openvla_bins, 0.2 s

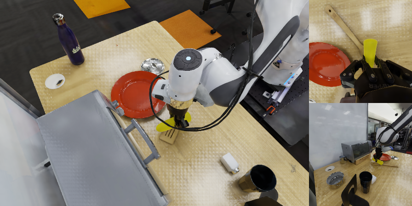R 80 73 768, 0 52 85, 39 78 -48, 38. Camera 747, 0 -52 -85

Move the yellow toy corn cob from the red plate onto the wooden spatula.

128 128 128 128 128 128 0
